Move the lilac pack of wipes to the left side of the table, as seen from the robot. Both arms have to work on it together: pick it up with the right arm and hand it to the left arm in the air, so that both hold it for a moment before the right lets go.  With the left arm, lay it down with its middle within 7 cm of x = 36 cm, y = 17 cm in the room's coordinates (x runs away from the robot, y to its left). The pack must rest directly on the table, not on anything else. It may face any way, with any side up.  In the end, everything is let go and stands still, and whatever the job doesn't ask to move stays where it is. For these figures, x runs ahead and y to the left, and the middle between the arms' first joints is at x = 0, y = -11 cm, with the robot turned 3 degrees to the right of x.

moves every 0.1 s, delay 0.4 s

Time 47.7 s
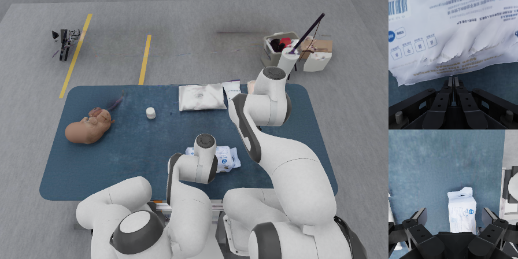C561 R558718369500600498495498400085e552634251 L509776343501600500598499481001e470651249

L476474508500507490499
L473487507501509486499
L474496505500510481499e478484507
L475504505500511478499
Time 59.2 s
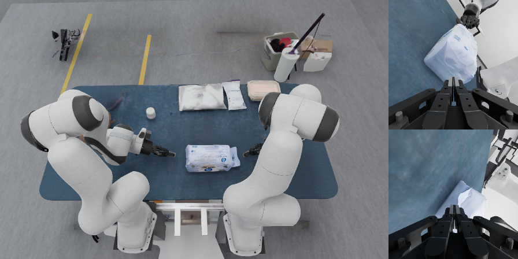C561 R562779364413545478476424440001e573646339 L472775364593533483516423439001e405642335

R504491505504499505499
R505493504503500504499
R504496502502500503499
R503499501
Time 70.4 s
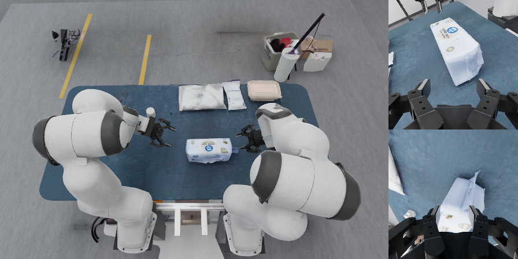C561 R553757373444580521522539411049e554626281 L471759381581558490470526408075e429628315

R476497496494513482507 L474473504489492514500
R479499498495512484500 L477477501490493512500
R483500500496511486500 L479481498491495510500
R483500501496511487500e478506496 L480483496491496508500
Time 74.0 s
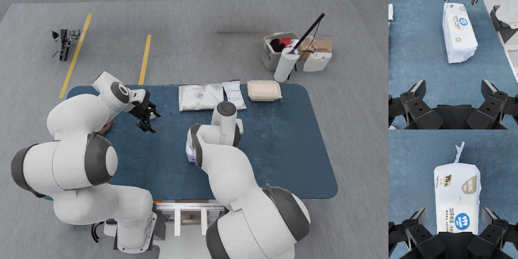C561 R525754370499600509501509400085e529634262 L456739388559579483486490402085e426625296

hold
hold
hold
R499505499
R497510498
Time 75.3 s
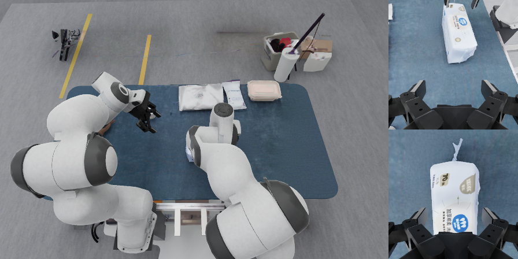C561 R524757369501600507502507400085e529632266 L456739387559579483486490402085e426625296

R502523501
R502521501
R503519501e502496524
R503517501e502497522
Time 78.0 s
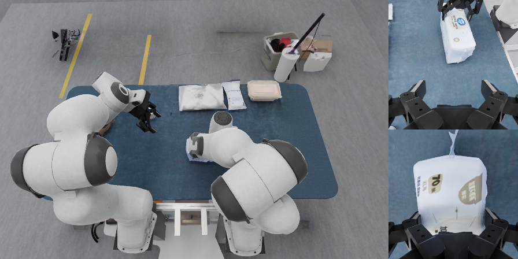C561 R524772371499600509501509400085e533628286 L456739387559579483486490402085e426625296

R502500498
R502500498
R502500498
R502500498499500499460
R502500498499500499460
R502501498499500499460
R502501497499500499460
R502501497499500499460
R502501497499500499460
R502501497
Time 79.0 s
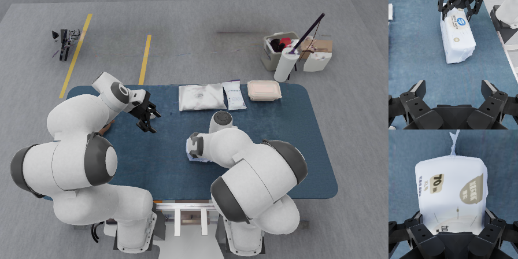C561 R524771372500600509501509400080e532628286 L456739387559579483486490402085e426625296

R502501497
R502501497
R502501497
R502489497
R502477497
R493462502
R482449509
R467451518
R456458524
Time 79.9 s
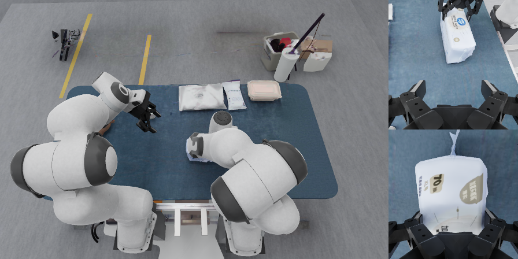C561 R525771371500600509501509400080e532628285 L456739387559579483486490402085e426625296

R450468525
R461479518
R462484518
R465487519
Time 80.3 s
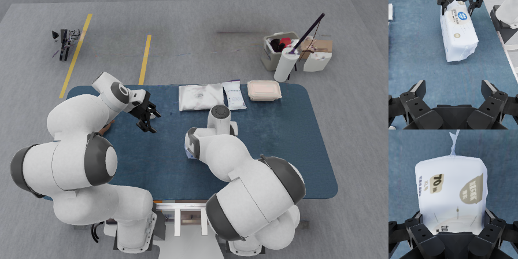C561 R522763373501600508501508400080e529630276 L456739387559579483486490402085e426625296

R464489520498500502490
R464489519497500503490
R469490516497500503490
R473490514497500503490
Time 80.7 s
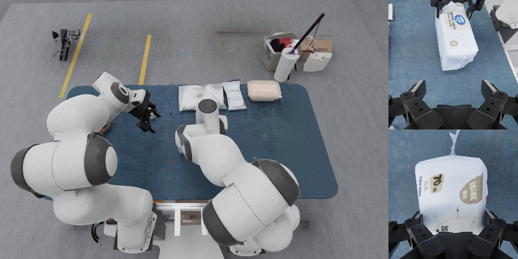C561 R511758378502599511502511401080e527631276 L456739387559579483486490402085e426625296

R477490512497500502490
R479490510498500502490
R480490509
R482491508
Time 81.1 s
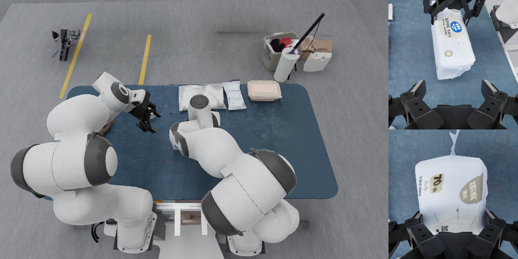C561 R504757382502599511501511401080e527630281 L456739387559579483486490402085e426625296

R483491508
R483491509
R485491508
R488491507
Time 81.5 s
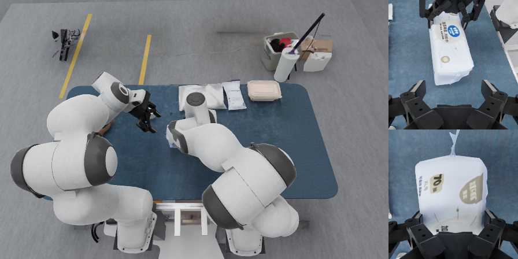C561 R500756384501599510501510401080e527630284 L456739387559579483486490402085e426625296

R490491506
R492491505
R492491504
R492492504
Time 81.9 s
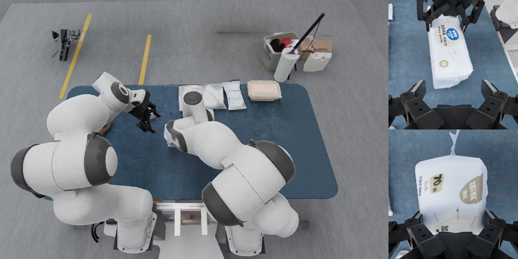C561 R498756385501599510501510401080e527630286 L456739387559579483486490402085e426625296

R492492504
R492492504
R492491504
R492491504
R493492504
R495494502
R496495502
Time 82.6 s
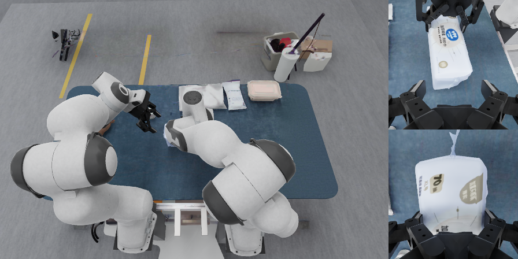C561 R497756385501599510501510401080e527630286 L456739387559579483486490402085e426625296

R496495501
R496495501
R496495501
R495495501
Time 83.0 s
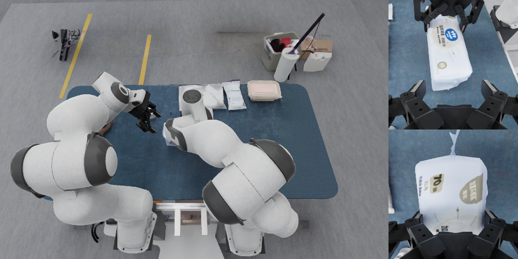C561 R496755386500600510501510401080e527630286 L456739387559579483486490402085e426625296

R495495502
R496495502
R497496502
R497497501
R497497501
R497497501
R497497501
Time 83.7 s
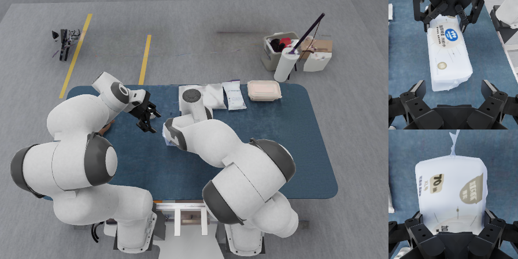C561 R496755386500600509501509400080e527630286 L456739387559579483486490402085e426625296

R497497501
R498497501
R498498501
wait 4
L505506500
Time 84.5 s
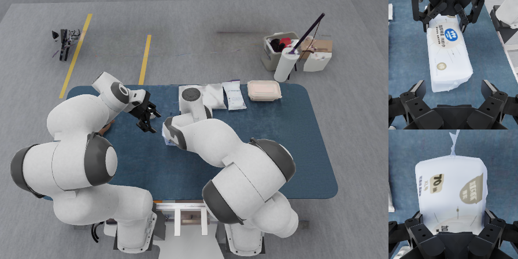C561 R495754386500600509501509400080e527630286 L456739387559579483486490402085e426625296

L510512501500499501500
L515518501
L519521500500498501500
L517519497
L514515495
L509510491
L506505489
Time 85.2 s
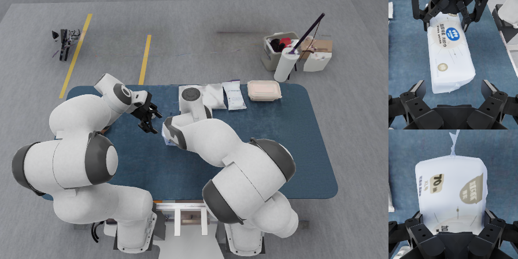C561 R495754386500600509501509400080e527630287 L458742388559580484487490401085e426625297

L506505491505497500500
L507505494510494500500
L509505495515491499500
L510505493519489499500
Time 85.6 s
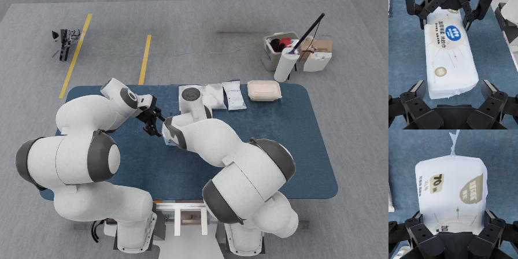C561 R495754386500600509501509400080e527630287 L462747386558580484488489401085e427625299

L510505493516492499500
R496498500 L510507492512495500500
R494498499 L511509494508498501500
R496499498 L511507498505500501500
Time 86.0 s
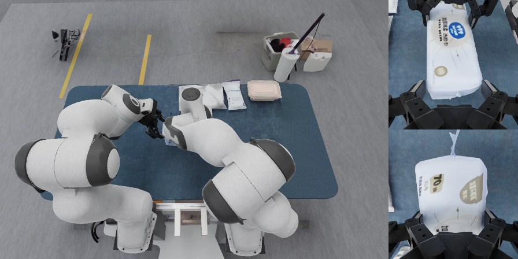C561 R496754386500600509501509400080e527630287 L463750386559580495496496400085e427625297

L510505500504501500500
L510505501502502500500
L509507501
L509509502
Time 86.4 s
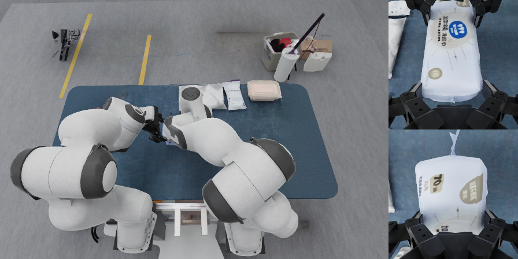C561 R495754387501600509502509400080e527630287 L465752385559580508504507400085e427625292

L509508502
L508506502501503500500
L507504502501503500500
R503500501 L507502503502503500500
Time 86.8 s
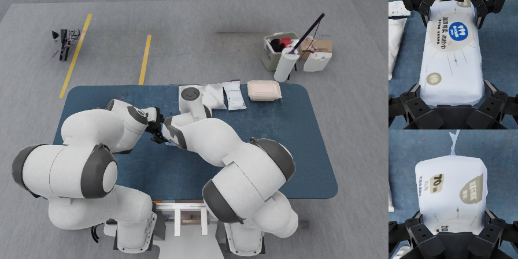C561 R495754386500600509502508400080e527630287 L467754385559580510505508400085e427625293

R503500501 L507501502
R503500501 L507501502
R503500501 L506501502
R503500501 L506501501
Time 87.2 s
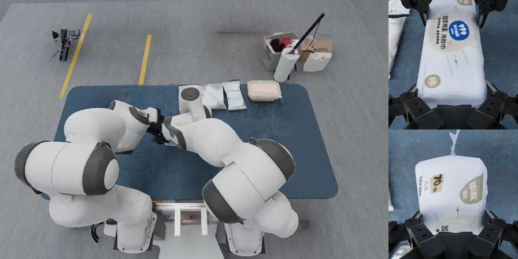C561 R494754386500600508501508400080e527630287 L467755385559580509505508400085e428625294

R503500501 L506501501
R503500501 L506501501
R502500501 L506501501
R502500501 L505501501
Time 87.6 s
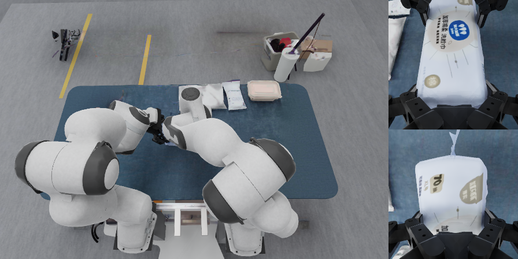C561 R495754386500600508501508400080e527630287 L468755385559580510505509401085e428625295

L505501501
L504500501
L503500501
L502499501
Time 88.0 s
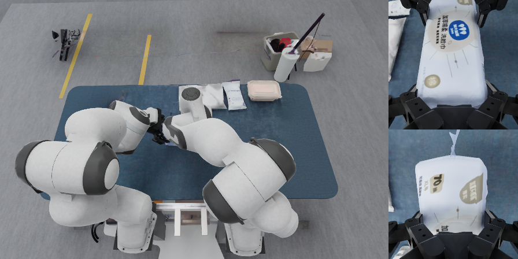C561 R495754386500600508501508400080e528630287 L468756385559580510504509401085e428625295

L502499501
L502499501
L502499501
L502499501
L502499501
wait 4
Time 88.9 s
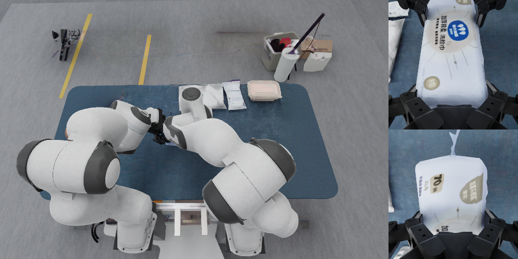C561 R495754386500600508501508400080e528630286 L469756385559580509503510401085e428625295

hold
L499500500499500500460
L499499500499500500460
L499500499499500500460
L500501498499500500460
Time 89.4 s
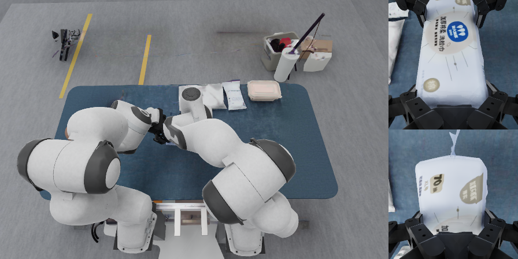C561 R495754387500600509501509400080e527630286 L469756386559580509502510401085e428625296

L500501498499500500460
L500501498499500500460
L500501498499500500460
L500501498
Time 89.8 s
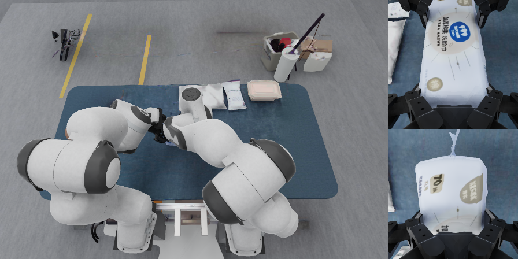C561 R495754386500600509501509400080e527630286 L469755386559580510503510401076e428625296

L500501498
L500501498
L500501498
L500501498
L500501498
L500501498
L500500498
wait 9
R500500501500500500514
R500499501500500500505
R500499501500500500505
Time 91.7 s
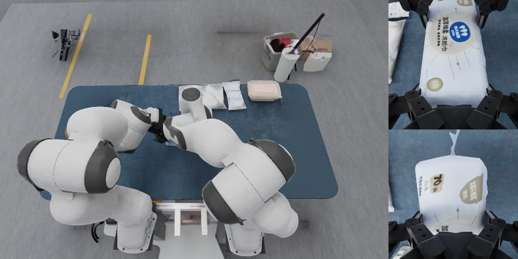C561 R495754386500600509501509400080e527630286 L469756386559580510502510401075e428625296

hold
hold
hold
hold
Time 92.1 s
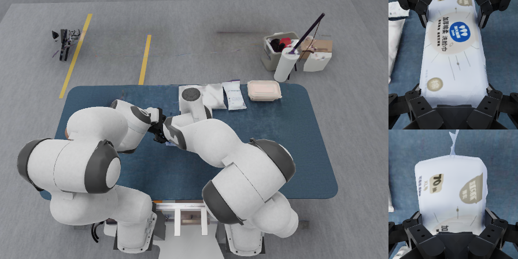C561 R495754386500600509501509400084e527630286 L469756386559580509503509400075e428625296

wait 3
R500489500
R501478499
R501464498
R502454498
R514453496
R526458490 L500498502
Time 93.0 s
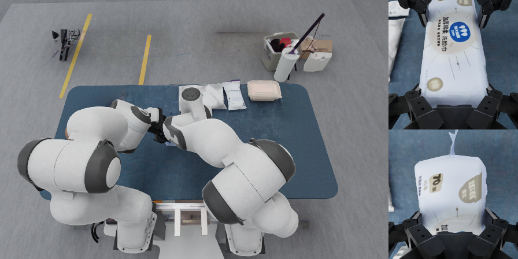C561 R495754386500600508501508400085e527630285 L469756386559580509503509400075e429625296

R540472485499498498500 L492496505
R549483483498498498500 L484496506501497499490
R554492481498498498500 L478497505
R556498480497498498500 L465499503
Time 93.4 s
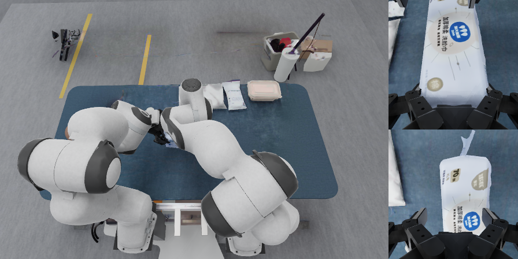C561 R495741388498599510499510400085e527631278 L469757384559581507500509400075e429625296

R556499479497498498500 L457500501500499499490
R554499478497498499500 L451500499
R553498478497497499500 L448500498
R552498478497497499500 L448500498
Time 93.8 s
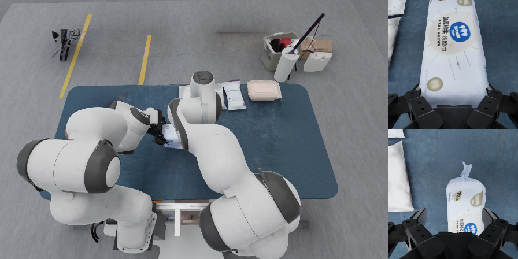C561 R507732389499599511499511401085e526632270 L467757384558581508500509400075e428625296

R551498479497497498500 L449500497
R545500480497497498500 L449501497500499499490
R540502480497497497500e504504486 L448502497
R535504481497497497500 L448502498
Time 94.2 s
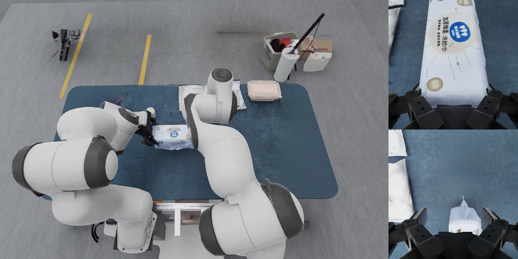C561 R521728387498599511498511401085e526633266 L454759383558581507500509400075e426625296

R525507481497497497500 L447503500499499499490
R515509482496497498500 L445504502
R509511482496497498500 L445505503
R506511482496497498500 L443507503499500499490
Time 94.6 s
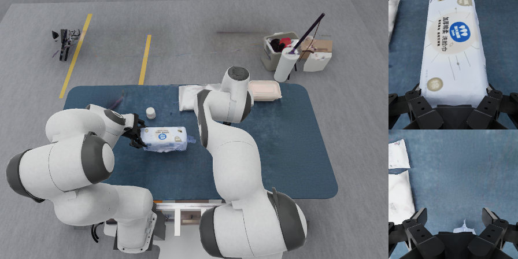C561 R533725386498599512498512401085e527634263 L440760381558581507499509400075e424625295

R506511483496497498500 L443508502
R506511483496497498500 L443508502
R506511483496497498500 L446511502498500500490
R506511483496497498500 L451512502
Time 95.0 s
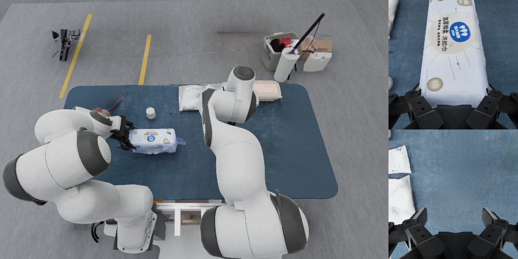C561 R536724386498599512498512401085e527634262 L426760379559581507499509400075e422626297

R506511483496497498500 L462511503
R505510485497498498500 L470514503
R504506490 L475516503
R502503494 L480519503
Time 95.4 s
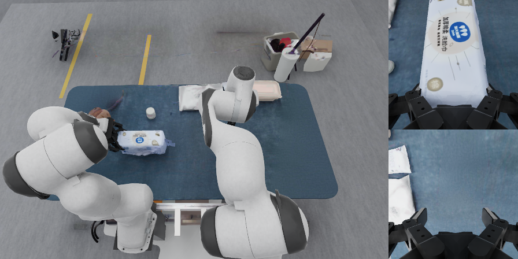C561 R536724386499599511498511401085e527634262 L413762378559581507498509400075e420626302

R501500497 L484519504
L486518505
L488513507
L488512508
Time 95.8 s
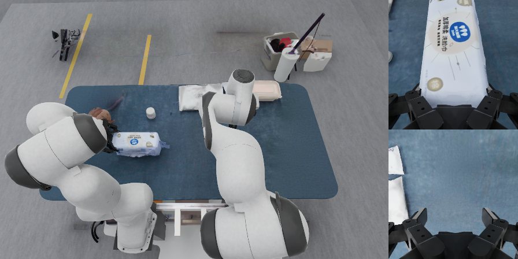C561 R538727382500600508500508400085e527635261 L406765377558581505497508400075e418627307

L488512508
L488513508
L488514508
L488513508
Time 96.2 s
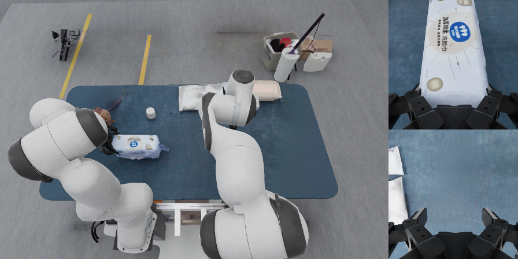C561 R538726382500600508500508400085e527635261 L405769376559581503496507400075e417628312

L488511508
L488509508500497501490
L488507509500497501490
L488506509500497501490
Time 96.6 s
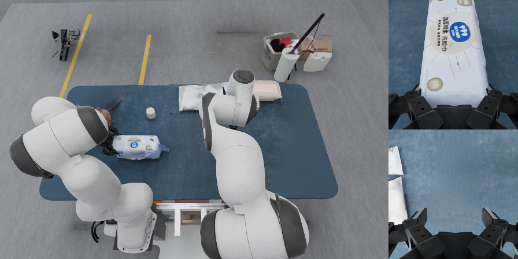C561 R538727382500600508501508400085e527635261 L405771376560580503496507400075e417629314

L489505509501497501490
L490505508500497501490
L490505507500497501490
L490505507500497501490
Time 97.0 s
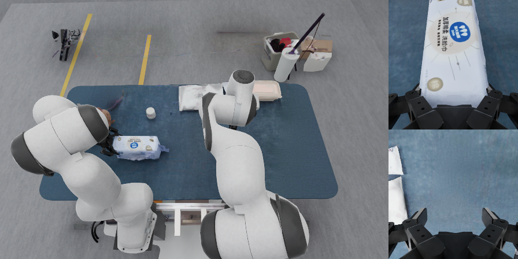C561 R538727382500600508501508400085e527635260 L405772376560580503496507400075e417630316

L490505507500497501490
L490505507500497501490
L490505507500497501490
L491505507500497501490
L492505505
L494505502
L496505501
L496505500
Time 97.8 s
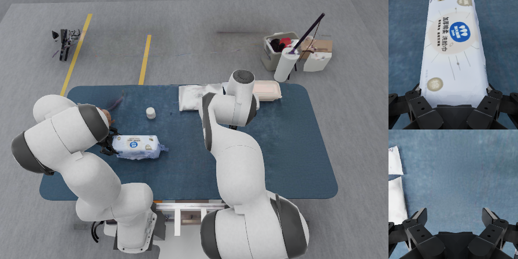C561 R538727382500600508501508400085e527635260 L404772378559580504497507400075e417630317

L496505500
L496505500
L496505500
L497505499
L497505499
L497505499
L497505499
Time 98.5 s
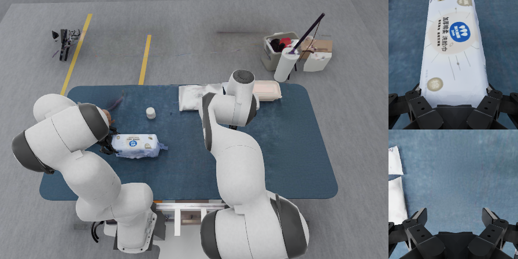C561 R538727382500600508501508400085e527635260 L403772379559581505498507400075e417630317

L497505498
L497504498
L497504498500500500514
L497504498500500500510
L497505498500500500510
L498504499500500501505
hold
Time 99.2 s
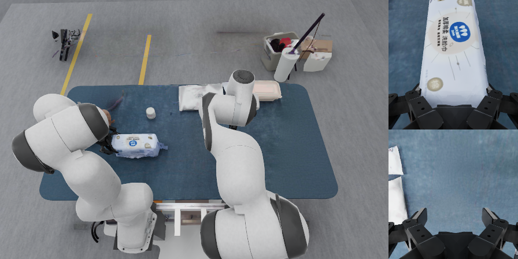C561 R538727382500600508501508400085e527635260 L403772379559580505498507400075e416630318

hold
L502498500
L503498500
L503498500
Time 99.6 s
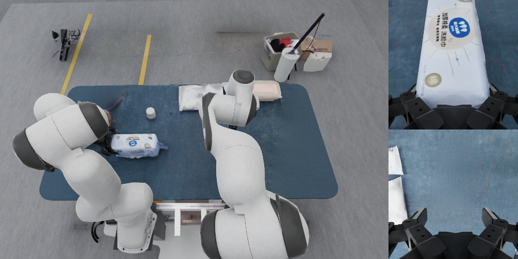C561 R538727382500600508501508400085e527635260 L402773378559581505499506400085e416631319

L503498500
L503498500
L498491499
L493484499
L488476498
L484470496
L482466494
L483463493
L485457492498500498500
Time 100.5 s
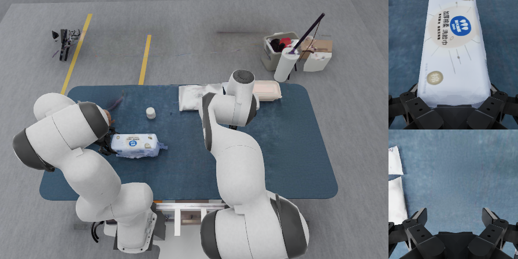C561 R538727382500600508501508400085e527635260 L401773379558581505499508400085e416631318

L487451492497500498500
L489443492497499498500
L489437492497499499500
L491441491497499499500
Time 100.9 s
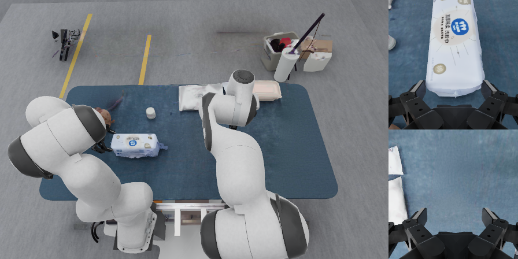C561 R538727382500600508501508400085e527635260 L395766380558581506498510400085e416629313

L492447490497499499500
L496465489497499499500
L498480489496499500500
L500491488496499500500
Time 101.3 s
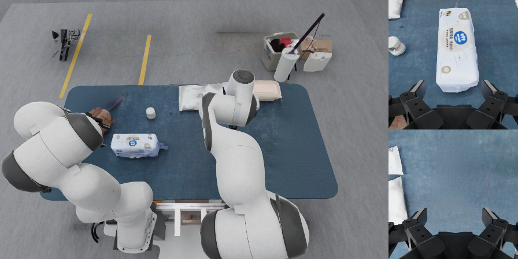C561 R538727382500600508501508400085e527635260 L392752380558581506497510401085e416627305

L501496488495499499500
L501497488495499499500
L501497489495499499500
L500497489495499500500
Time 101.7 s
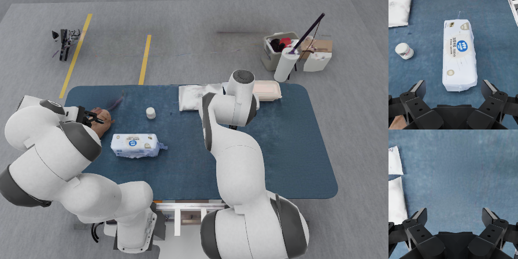C561 R538727382500600508501508400085e527635260 L390742381559581508498511401085e418626298

L500497489496499500500
L500497489496499500500
L500497489496499500500
L500497489496499500500
L500497489496499500500
L500497489496499500500
L501497490497500499500
L501496493
L501497496
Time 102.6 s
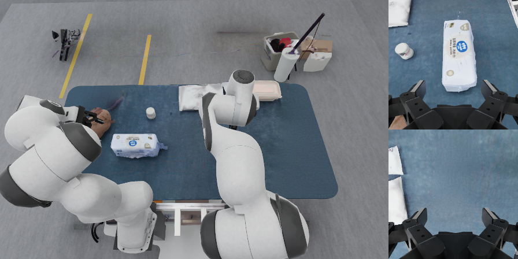C561 R538727382500600508501508400085e527635260 L390742380559581507498510401085e418626297

L501498497
L501499498
L501499498
L501499498
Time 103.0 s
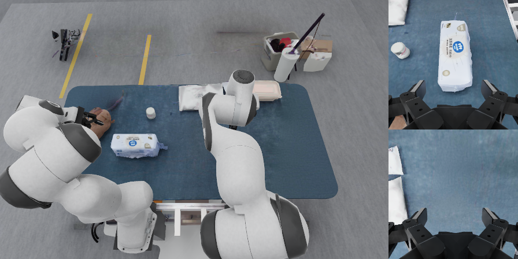C561 R538727382500600508501508400085e527635260 L390741378559581505498508400085e418626297

L501499498
L501499498
hold
hold
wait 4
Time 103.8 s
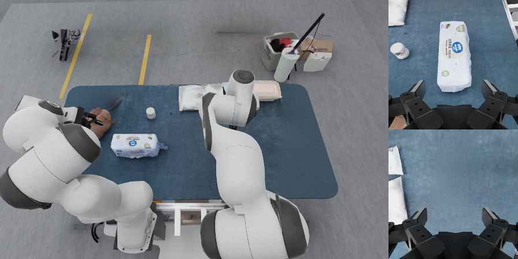C561 R538727382500600508501508400085e527635260 L390741378559581505498507400085e418626297

hold
hold
hold
hold
